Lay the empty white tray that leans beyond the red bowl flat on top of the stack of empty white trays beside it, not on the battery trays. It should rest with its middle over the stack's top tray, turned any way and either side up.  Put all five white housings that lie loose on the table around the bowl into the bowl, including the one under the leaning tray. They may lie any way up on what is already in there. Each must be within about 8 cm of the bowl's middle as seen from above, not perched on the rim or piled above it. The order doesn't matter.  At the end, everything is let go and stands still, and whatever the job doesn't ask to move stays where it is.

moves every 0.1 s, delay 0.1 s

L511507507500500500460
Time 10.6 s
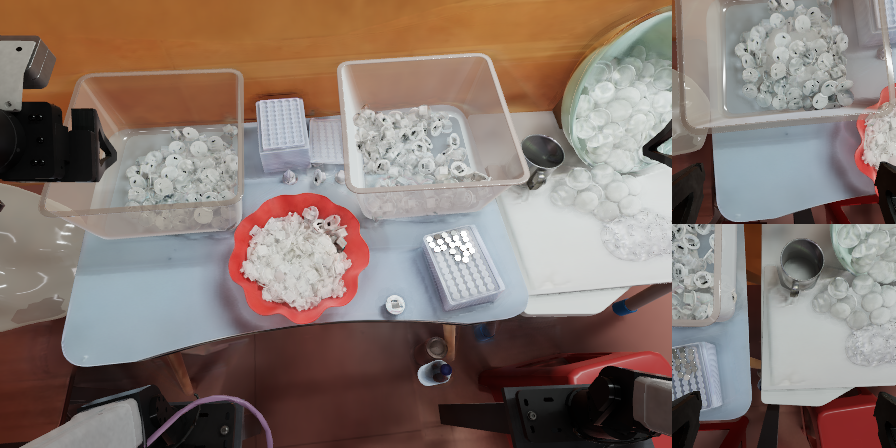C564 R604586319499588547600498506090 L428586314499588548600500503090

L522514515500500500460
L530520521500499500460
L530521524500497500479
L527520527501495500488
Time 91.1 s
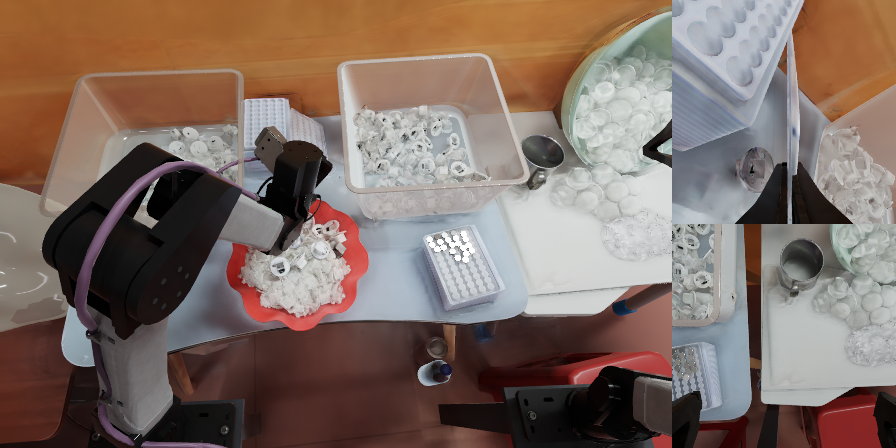C564 R604586319499588547600498506090 L490647364512541590558423528002

L502429518526484479500
L501436517526479476500
L497447514524477475500
L496455512523477474500
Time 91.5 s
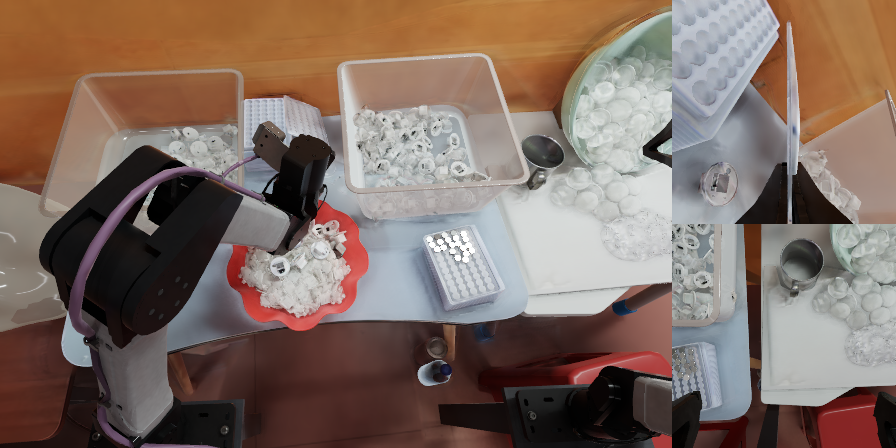C564 R604586319499588547600498506090 L490639365500531595545415527002

L493466511522478474500
L491476509522478475500
L489484507521479477500
L490486506520482478500
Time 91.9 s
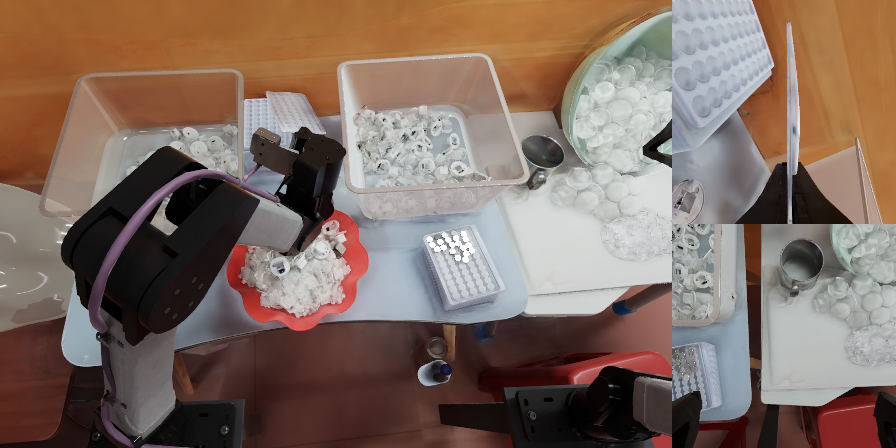C564 R604586319499588547600498506090 L487637366482523596526407527002

L492484506520485480500
L496481507519489483500
L499484508517493486500
L503486509514496488500
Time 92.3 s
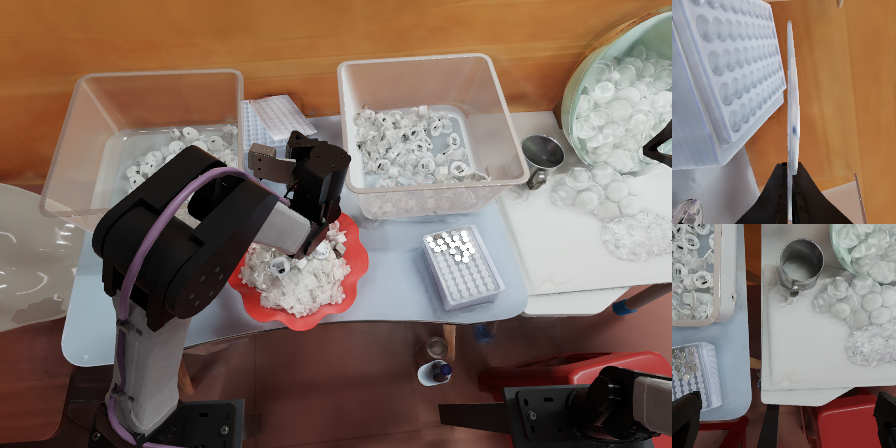C564 R604586319499588547600498506090 L483638366471518594515404523002

L505489509512498490500
L505491510511499491500
L505492509510499492500
L505491508510500492500
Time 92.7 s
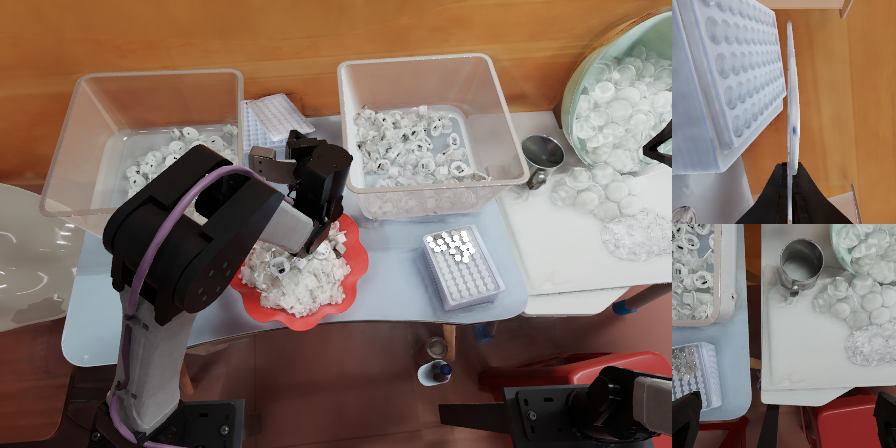C564 R604586319499588547600498506090 L483639367468517593511403521002

L505491507510501493500
L505491506509501493500
L505490506509501494500
L506490506509501494500
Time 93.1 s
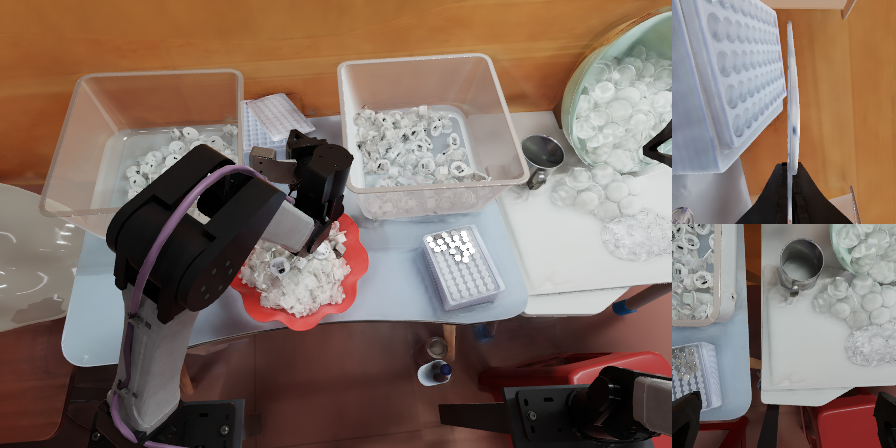C564 R604586319499588547600498506090 L483639367468516593510403520002

L505490506509501494500
L504489504508501495500
L503488503507501495500
L503487503506501496500
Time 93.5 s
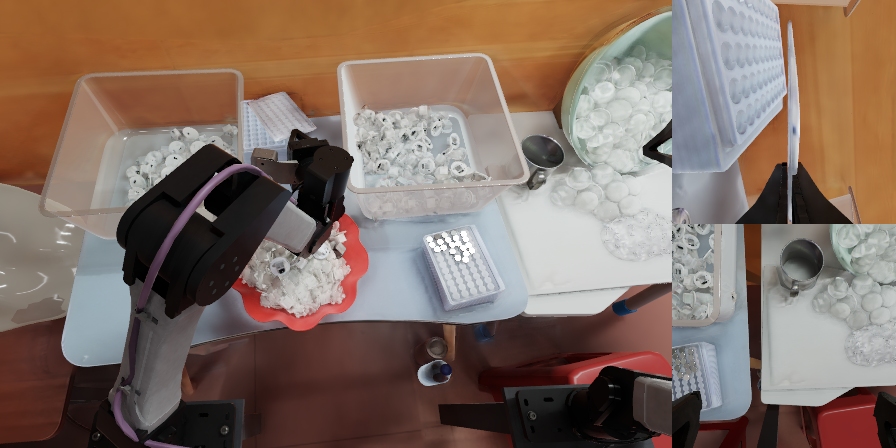C564 R604586319499588547600498506090 L483640368468514594508402517002

L503489502505501496500
L503491502504501497500
L502494501503501498500
L501496501
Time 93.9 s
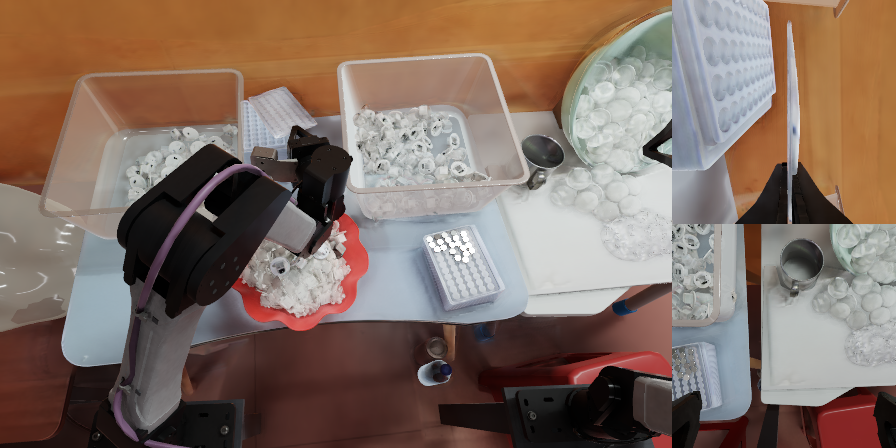C564 R604586319499588547600498506090 L484637368469511594505401513002

L501498501
hold
hold
hold
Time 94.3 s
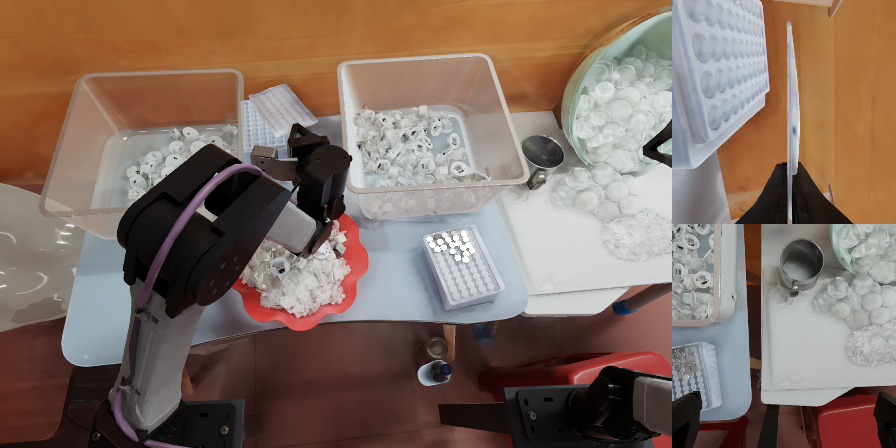C564 R604586319499588547600498506090 L484637369470510595505401512002

L501496499498501503500
L502492499496502506500
L502488498495503510500
L502482498494503512500
L500475497494503515500
L499474496494503518500
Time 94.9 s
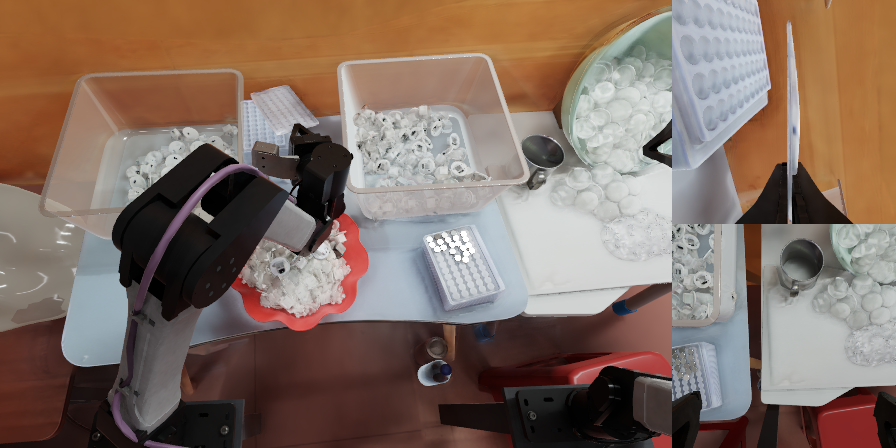C564 R604586319499588547600498506090 L485635369471512595515403517002

L499479495493503519500
L498485495493502519500
L497489495493502518500
L497489494493502517500
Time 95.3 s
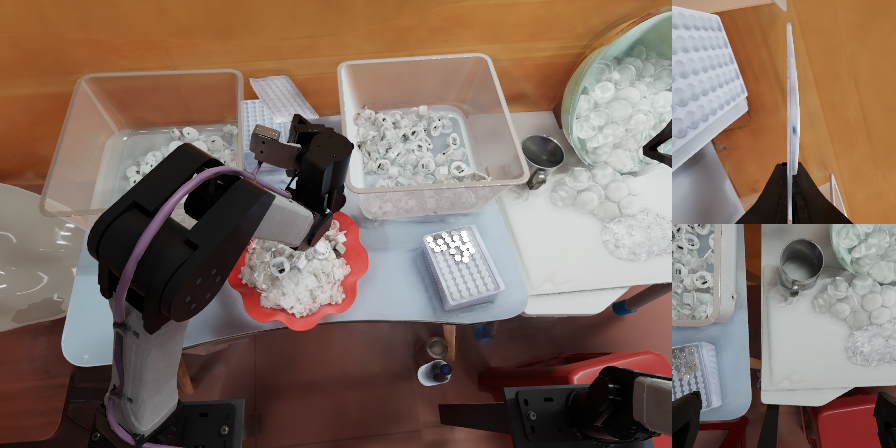C564 R604586319499588547600498506090 L485630369471512595531407521002

L497488494493502516500
L497487494494502516500
L496489494494502516500
L496491494494502517500
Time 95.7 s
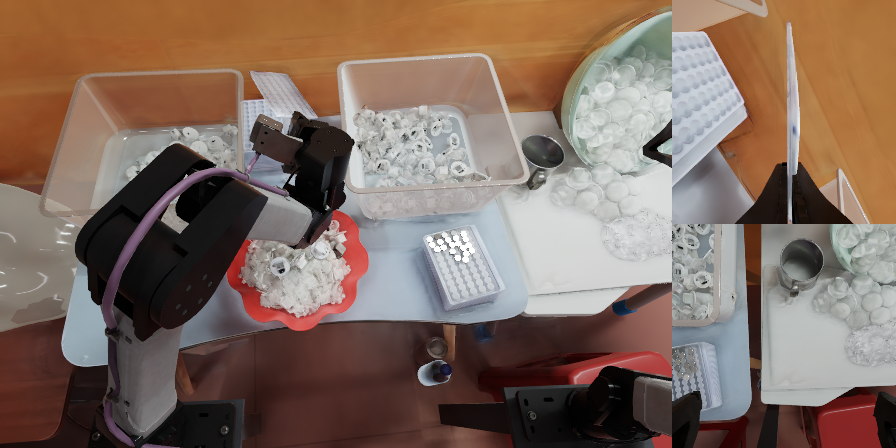C564 R604586319499588547600498506090 L485628368472513595544414525002

L495491494492503520500
L494491494491503524500
L493490493491503527500
L493491493491504528500
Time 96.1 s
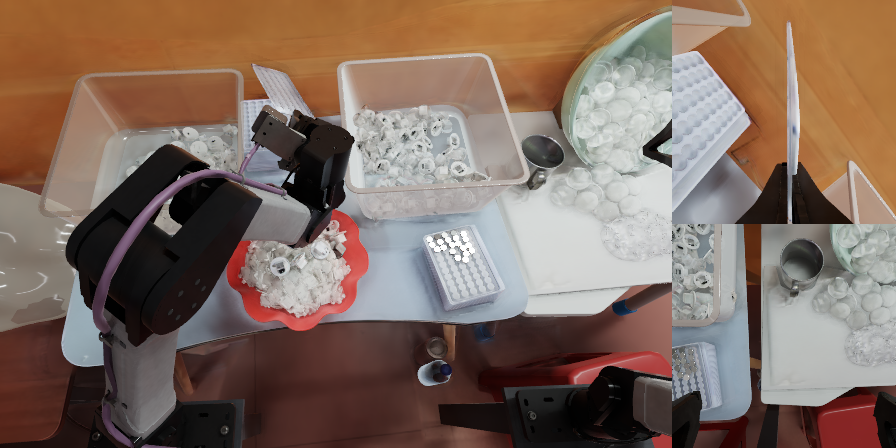C564 R604586319499588547600498506090 L485626368472514595560426529002

L492492493490504529500
L492492493490504529500
L491491494491504529500
L490492495491503530500
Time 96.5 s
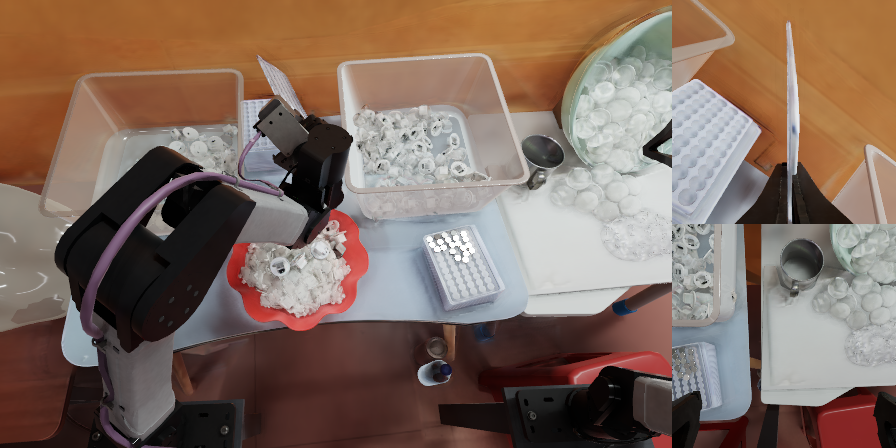C564 R604586319499588547600498506090 L484625367473515595579447530002

L489493495491503530500
L488493495491503529500
L488493495491503529500
L489492496491503529500
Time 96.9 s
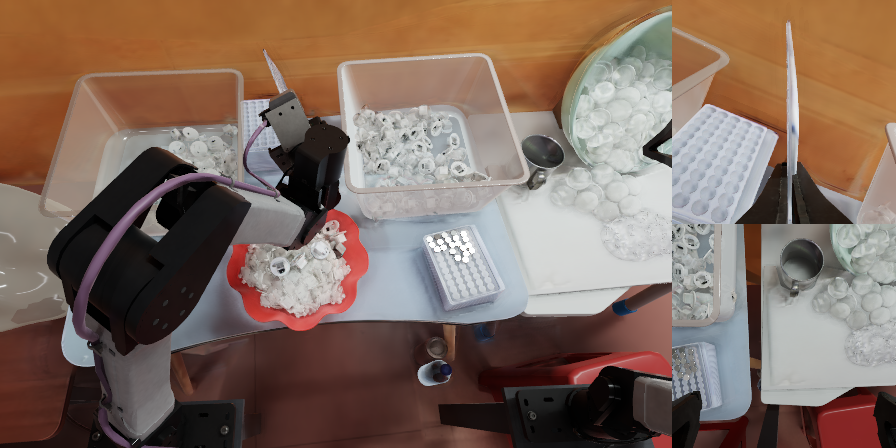C564 R604586319499588547600498506090 L483626367473515595591473530002

L489494496491503529500
L489495495491504529500
L489496495491504529500
L489495496492504529500
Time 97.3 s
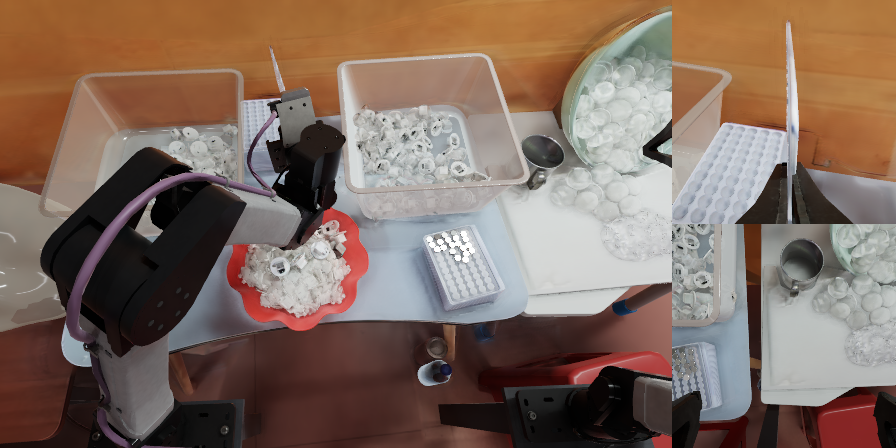C564 R604586319499588547600498506090 L482626366473516595596502527002

L490494496493503529500
L490493496493503528500
L490493496494503527500
L489494497494503527500
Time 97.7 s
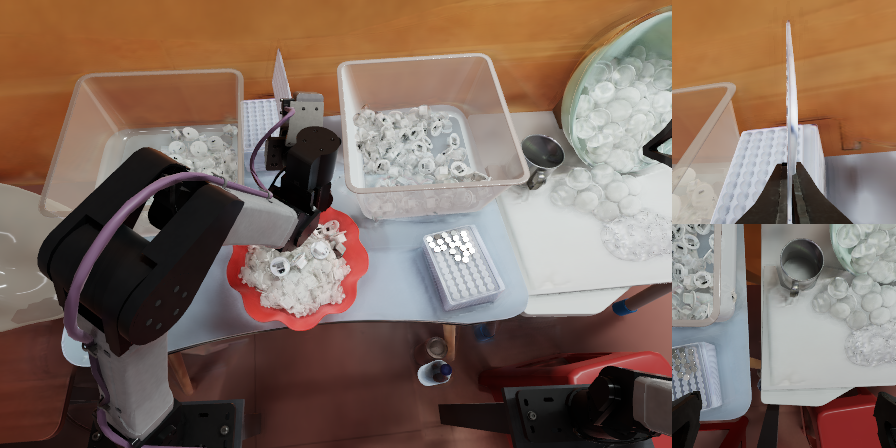C564 R604586319499588547600498506090 L480627366473517595592532521002

L489495497494503526500
L490495497494503526500
L491497497494503526500
L491498497494503526500
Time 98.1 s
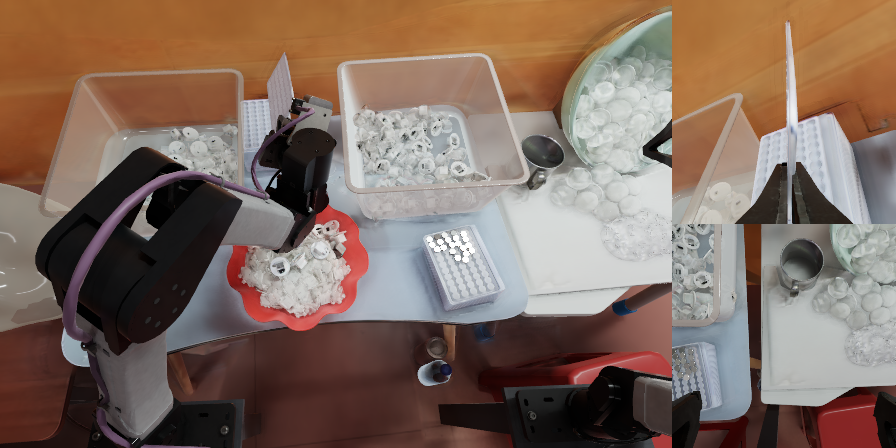C564 R604586319499588547600498506090 L479628366472517594581556515002

L491500497494503526500
L491502497493503527500
L491504497493503527500
L492505498492503527500
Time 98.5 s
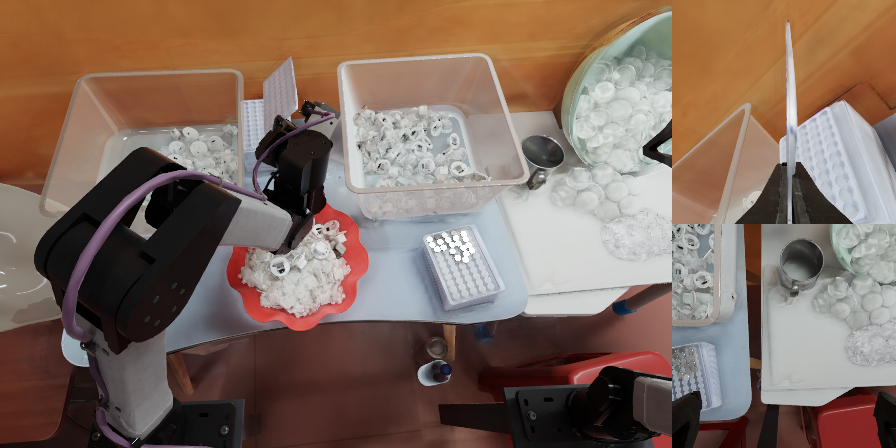C564 R604586319499588547600498506090 L478628366471515595564576507002

L492507498492502527500
L492509498492502527500
L493510498492502526500
L492509497492502526500
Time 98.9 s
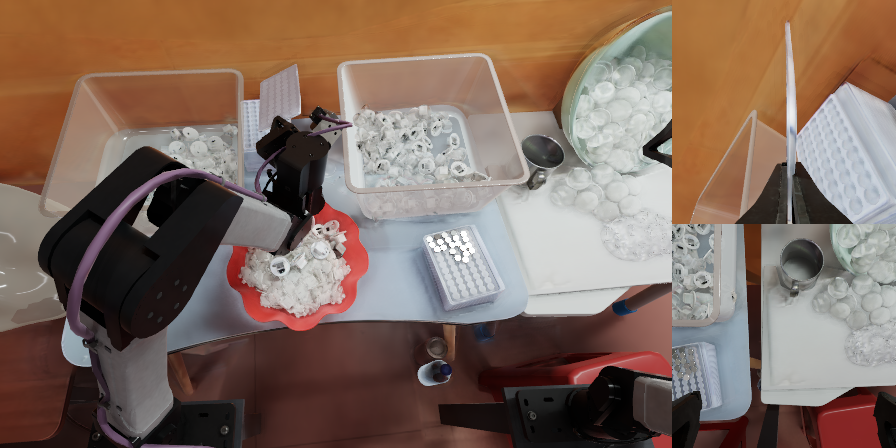C564 R604586319499588547600498506090 L477629366471515594543590498002

L492508497492502525500
L492508497492502525500
L492508498493502525500
L493513497491502526500
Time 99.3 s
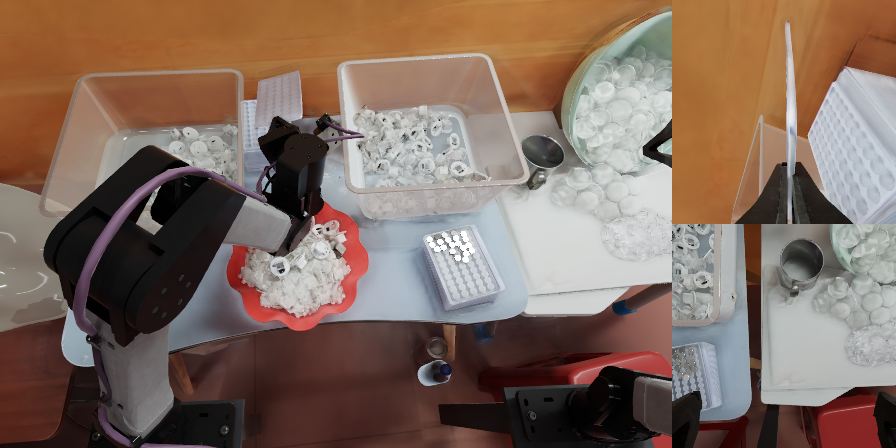C564 R604586319499588547600498506090 L477628366471512595523597494002

L494517496490501521500
L494521495490500516500
L496518494493500509500
L496511495496500505500
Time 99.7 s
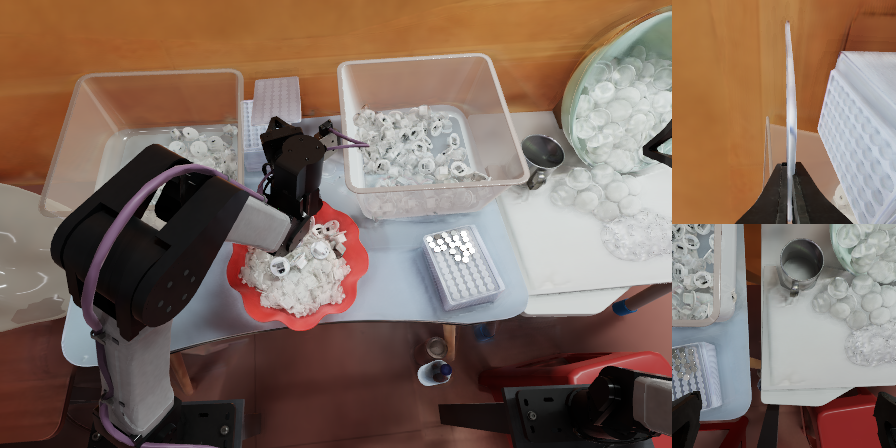C564 R604586319499588547600498506090 L476630366469513594506599488002

L496508495497500503500
L497508496
L497506496
L498503498
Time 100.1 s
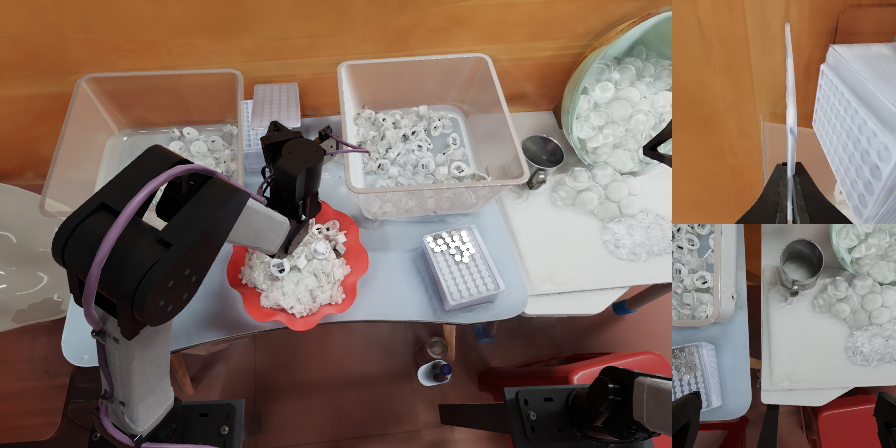C564 R604586319499588547600498506090 L475632365469514594503599486002

L499502499
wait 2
L497502500
L495504500
L493506500
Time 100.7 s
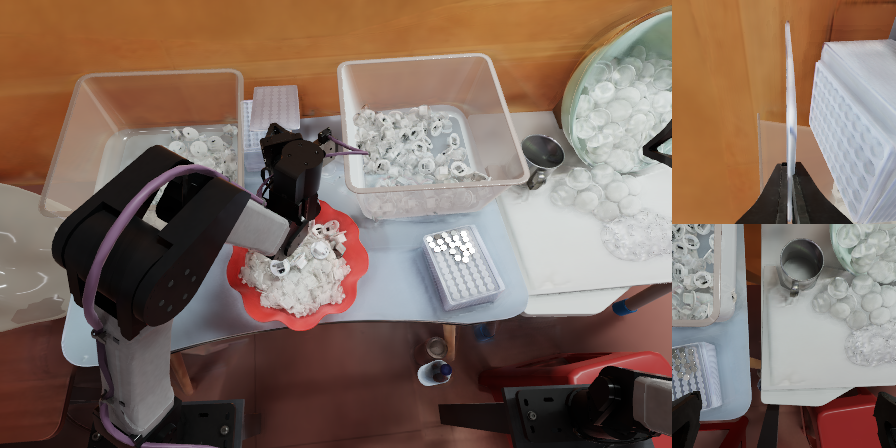C564 R604586319499588547600498506090 L475633365469515594503599485002

L492506500500499500500
L494504501
L496502502
L497501502502500500500
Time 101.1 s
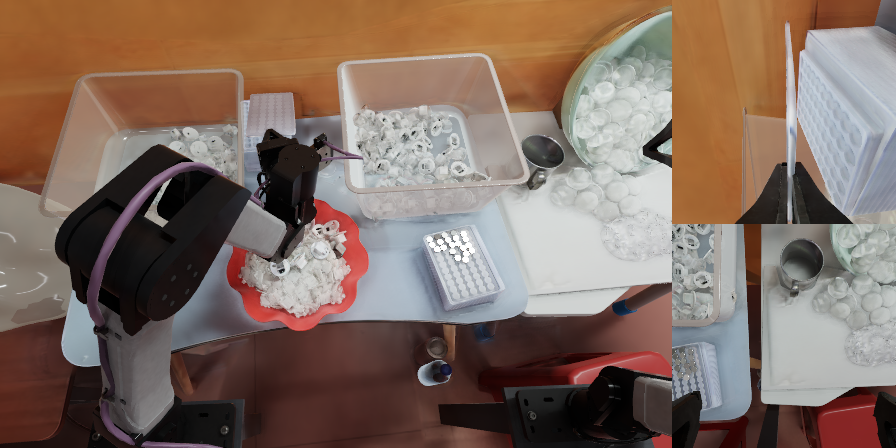C564 R604586319499588547600498506090 L473636365468517593502599483002

L497500502
L497498501
L498496502
L499496502
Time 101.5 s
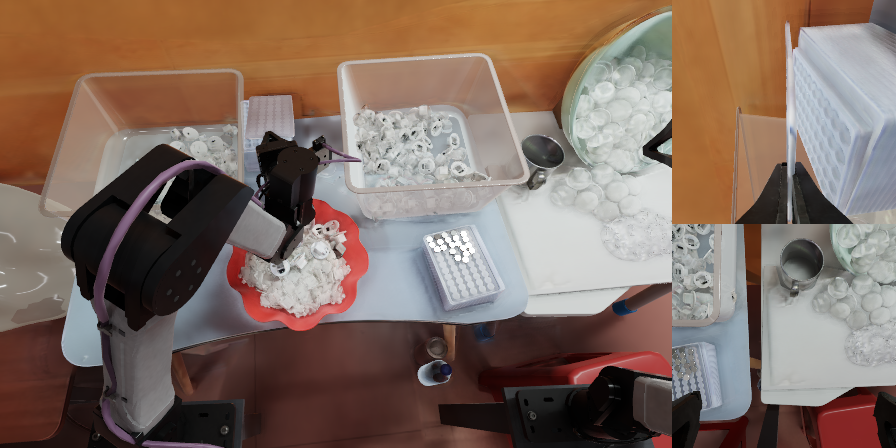C564 R604586319499588547600498506090 L472637364468517593501598483002

L499496502
L499496502
L499496502
L500497501
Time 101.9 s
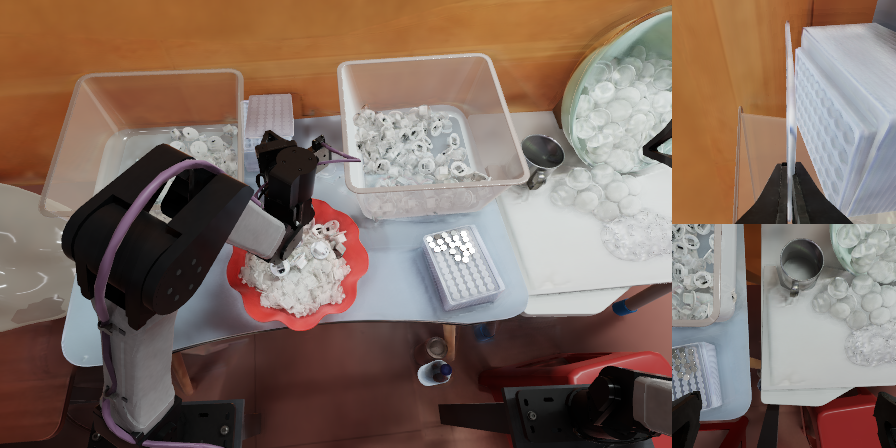C564 R604586319499588547600498506090 L472637365468516593502599484002

hold
hold
hold
hold
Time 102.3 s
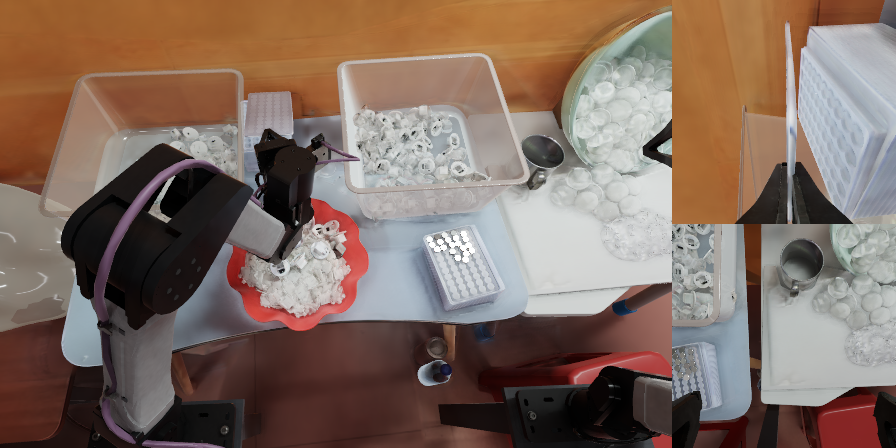C564 R604586319499588547600498506090 L472636365468515594502599485002

hold
L500507499495501499516
L500514498491501499516
L500516497488501498510
L499513496487500497500
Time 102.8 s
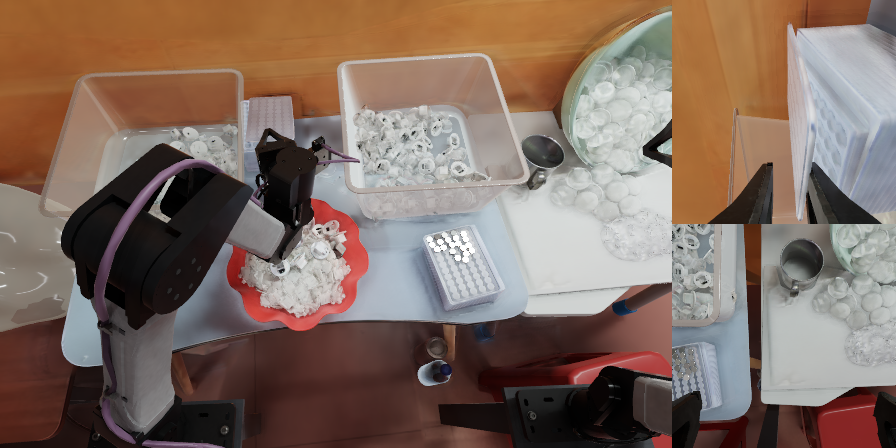C564 R604586319499588547600498506090 L472640364469521593501598479017

L499506498489500496500
L499500499490500496500
L500500499490500496500
L500501498490500496500
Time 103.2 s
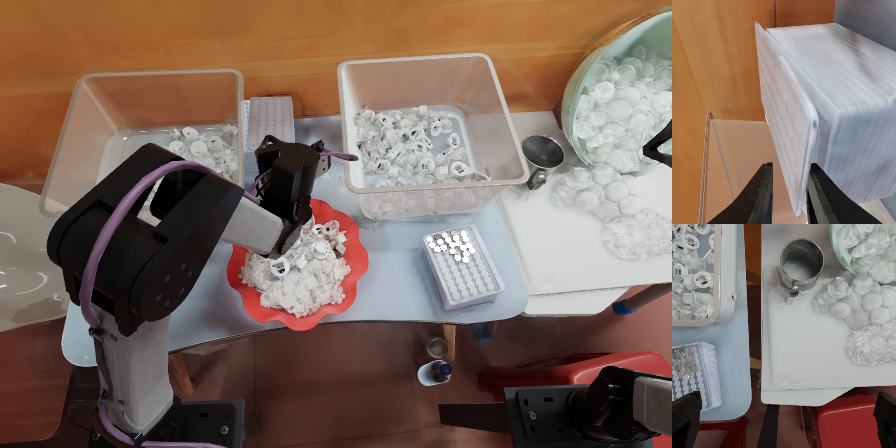C564 R604586319499588547600498506090 L472642364470529591504595471017

L500502497489500495500
L500503495489500495500
L499503491488500495500
L499503488488500495500
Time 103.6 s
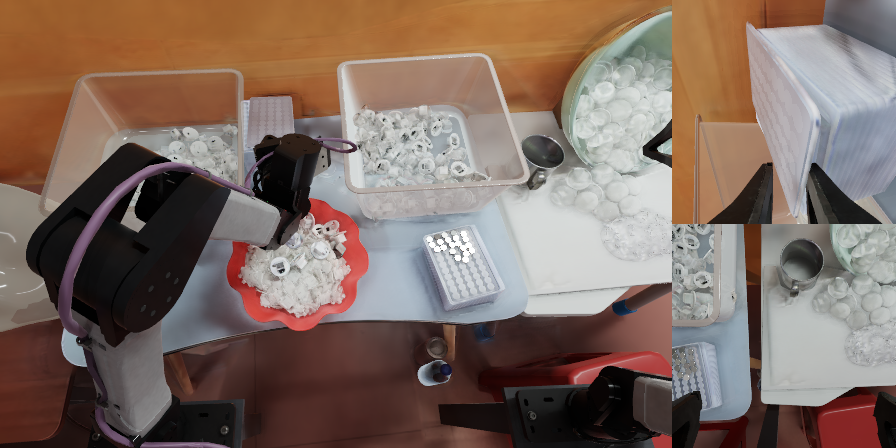C564 R604586319499588547600498506090 L472642364471537588508593464017

L500502485488499493500
L501496485491498491500
L503489487494495484500
L505487488497492479500
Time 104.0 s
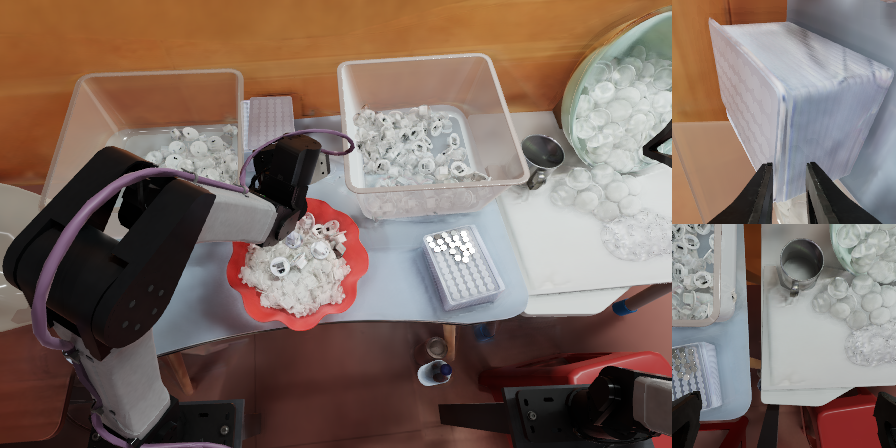C564 R604586319499588547600498506090 L472645359474549583514587454017

L506487491499491478500
L506488493500491480500
L506487495500492481500
L506485496501492482500
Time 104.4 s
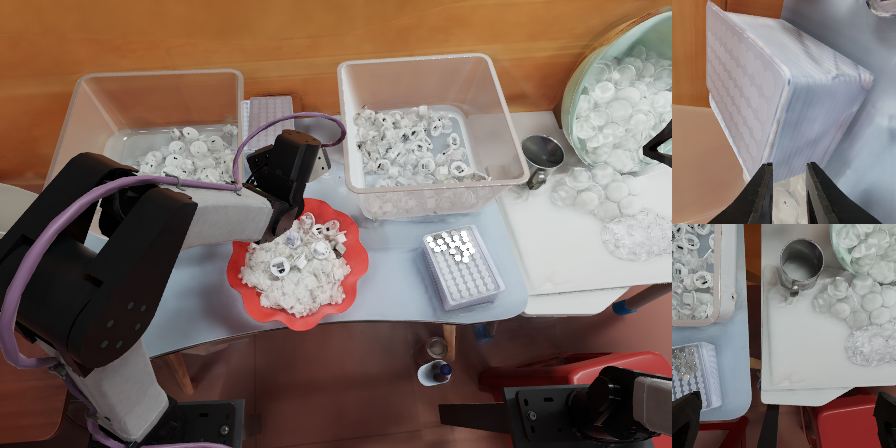C564 R604586319499588547600498506090 L472646357476555580533582453017

L507483497500491480500
L509482496500490478500
L510482495499489475500
L510483494499488474500
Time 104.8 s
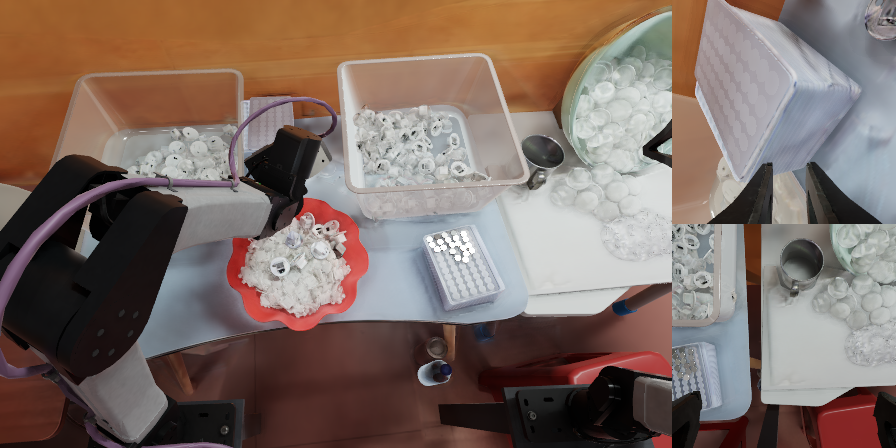C564 R604586319499588547600498506090 L474645356480560577551574456017

L510483494498487474500
L511484494498487474500
L511484495497486474500
L510484495497485475500
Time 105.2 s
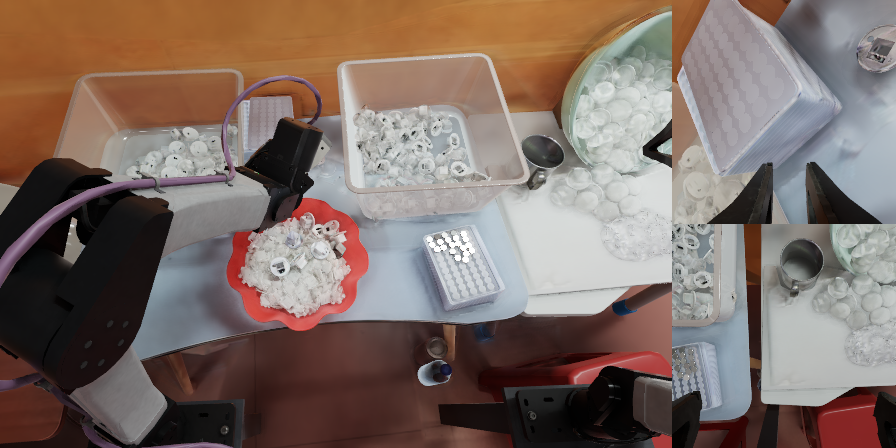C564 R604586319499588547600498506090 L477644354486567573572558461017

L510485496497484475500
L510485496497484475500
L510488496497483475500
L510489496496483476500
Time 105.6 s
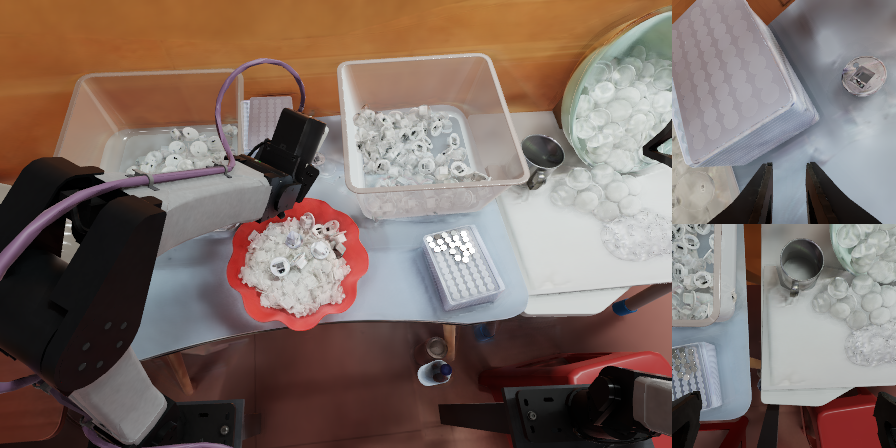C564 R604586319499588547600498506090 L480644354491572569588539471017

L510492497496483478500
L511495498495484479500
L511500497493486482500
L510505496492488484500
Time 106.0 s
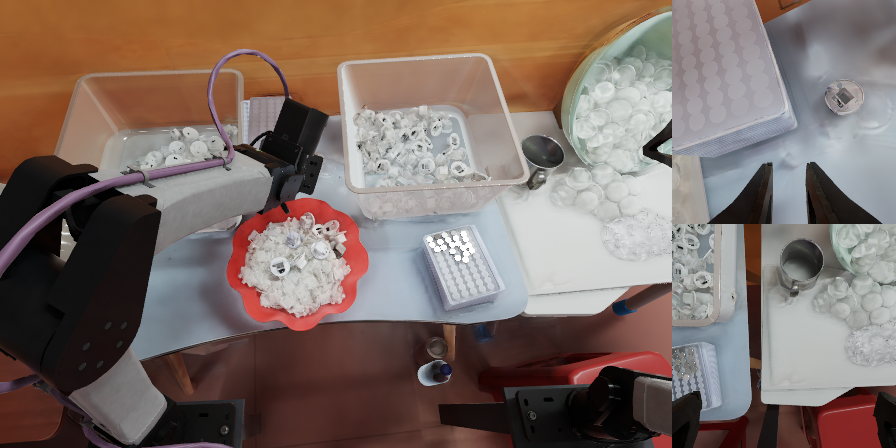C564 R604586319499588547600498506090 L483642354497575566597518484017

L509510495490489487500
L508511495489491488500
L508510498490492490500
L507509500491492491500
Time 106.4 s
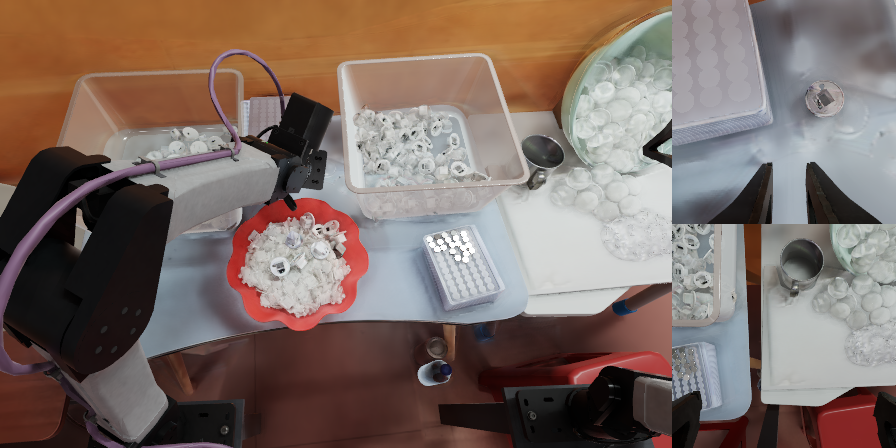C564 R604586319499588547600498506090 L487646354502580560600505491017

L504509503494493493500
L503509505496494495500
L502508505497495497500
L503505507499496498500
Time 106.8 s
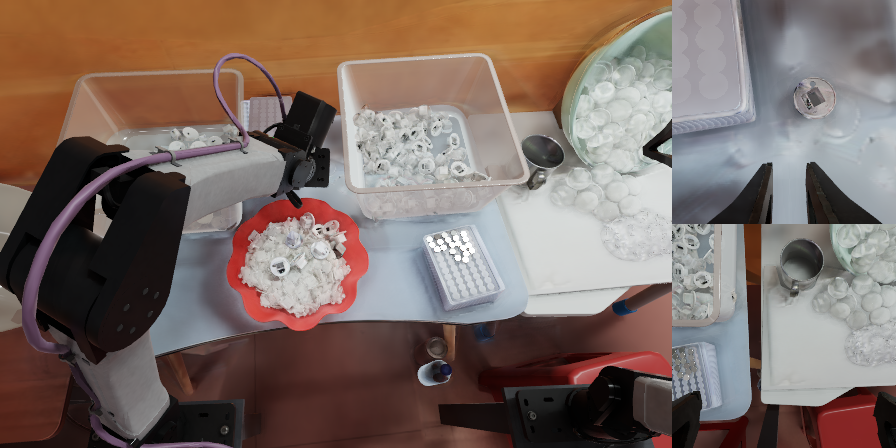C564 R604586319499588547600498506090 L488651355503583556600499496017

L503502507
L502501506
L502501505500499500500
L502502505
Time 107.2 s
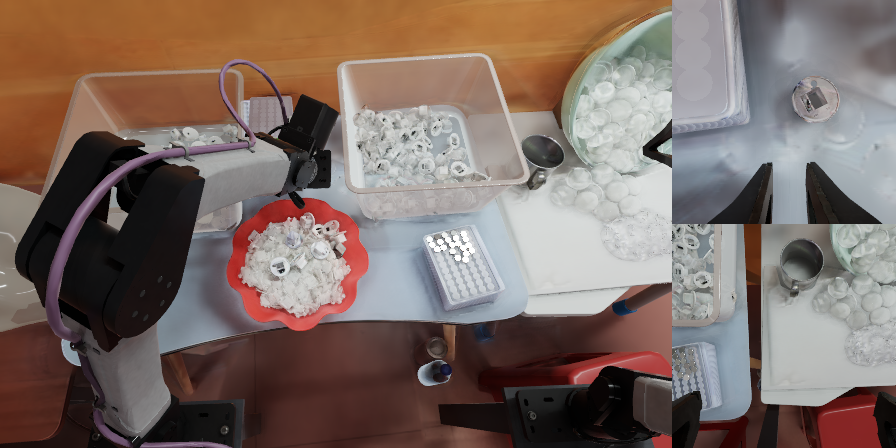C564 R604586319499588547600498506090 L489653356503583556600498498017

L501502505
L501500504
L501497503
L501495503
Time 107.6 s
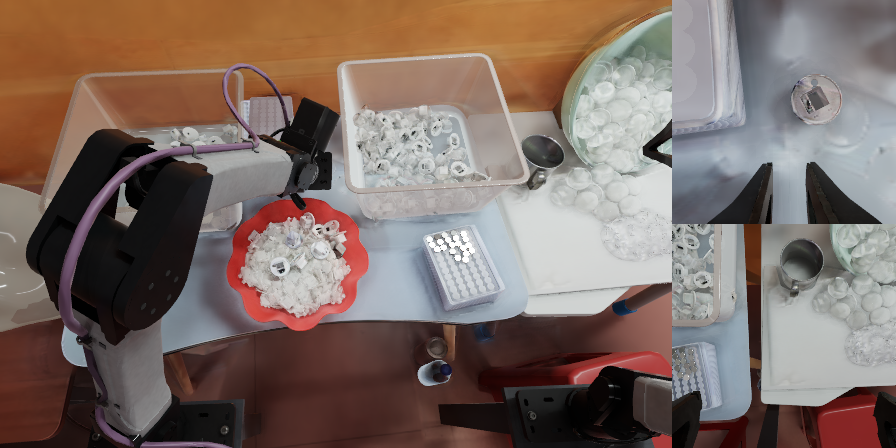C564 R604586319499588547600498506090 L489655357503583555600498498017

L500495503
L500496502
L500496502
L500496502
L499497501
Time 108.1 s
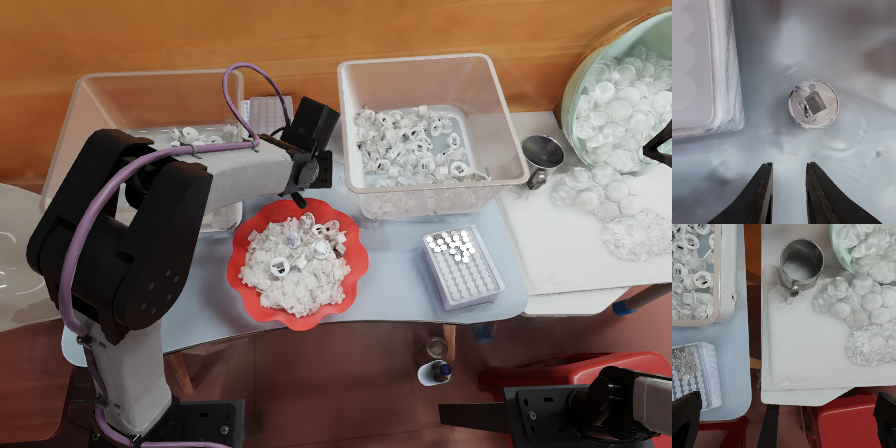C564 R604586319499588547600498506090 L489654358504583556600497498017

L498500499
L498502497
L498502497
L498501498
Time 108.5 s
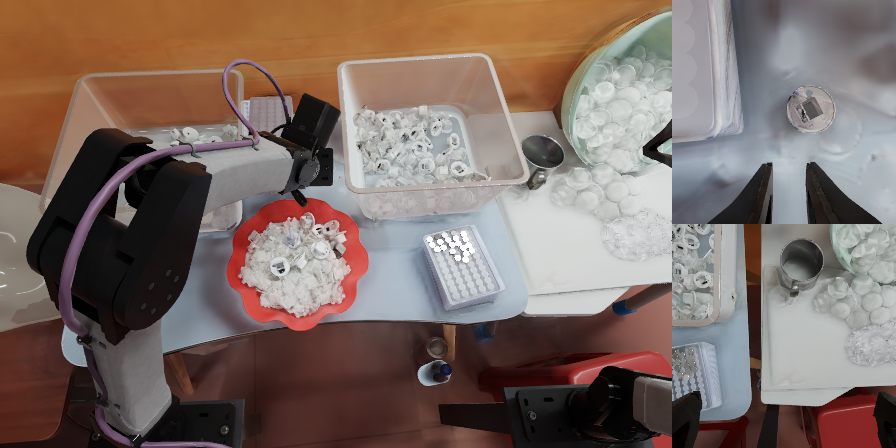C564 R604586319499588547600498506090 L489654358503583556600497498017

L498501499
hold
hold
L503499509505495499527
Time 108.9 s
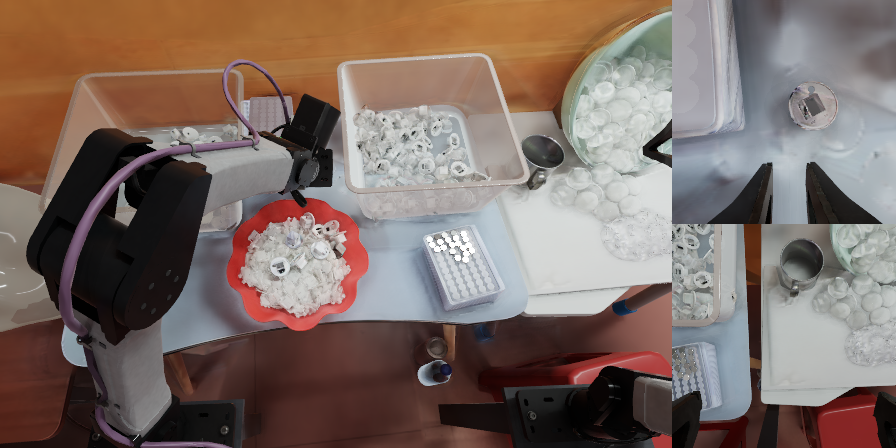C564 R604586319499588547600498506090 L489654357503583556600498498017

L507497517510491496527
L510500520512491495515
L511500520512492494500
L514500518512493494500
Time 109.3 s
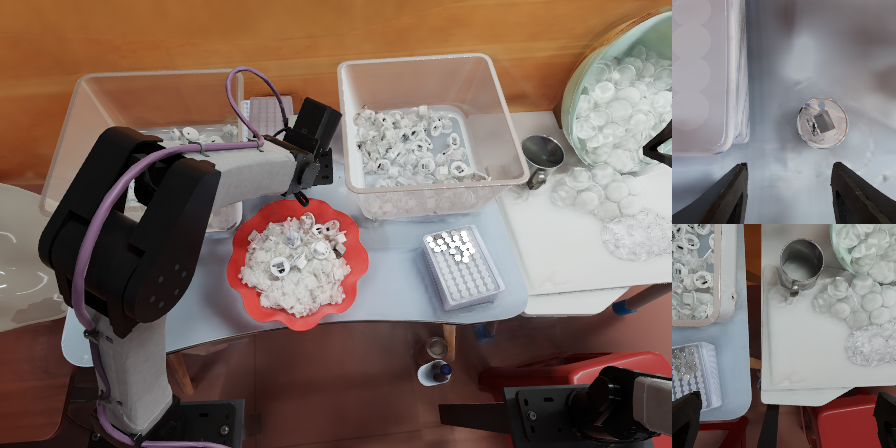C564 R604586319499588547600498506090 L489656361499580561600496506043

L513500517511494495500
L511499513509496496500
L509500512507497497500
L508499511506498497500
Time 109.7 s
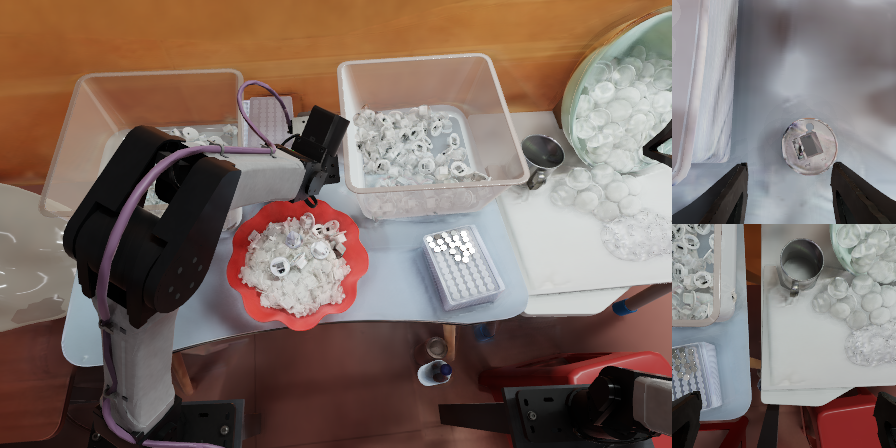C564 R604586319499588547600498506090 L491658363498576565599493511043

L508500510505499497500
L507501509504500498500
L507502509503500499500
L506501510
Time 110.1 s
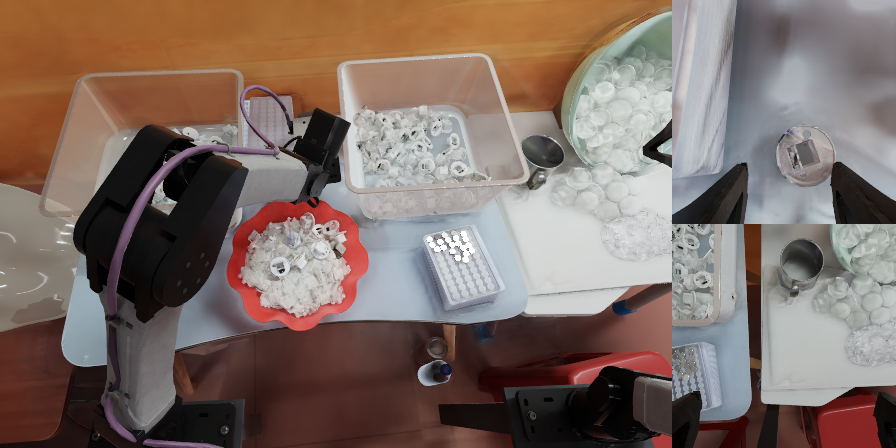C564 R604586319499588547600498506090 L492659365498575566599492512043

L505501510
L504500507
L504498506
L505497505
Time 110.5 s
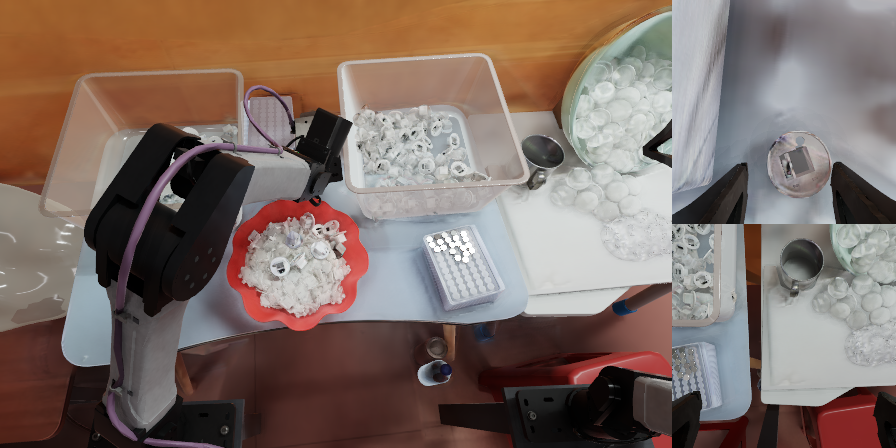C564 R604586319499588547600498506090 L492660366498575566599492512043

L505497505
L505497505
L504497505
L503497504
L502497503
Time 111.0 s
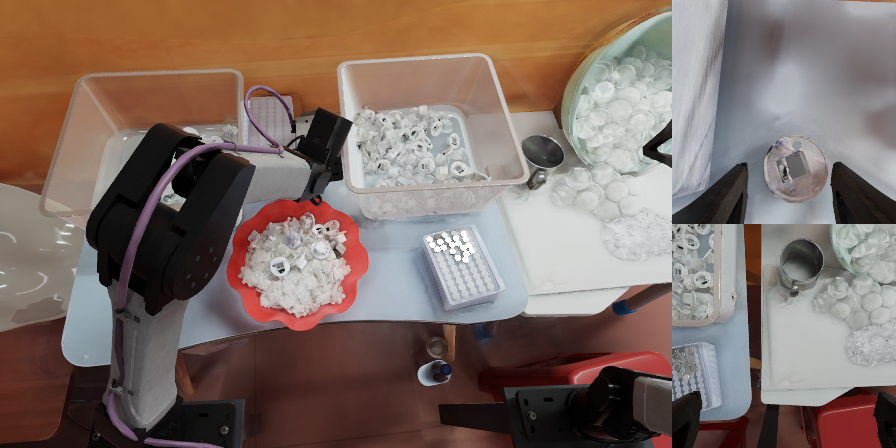C564 R604586319499588547600498506090 L493660367499574567599491512043

L501498501
hold
hold
hold
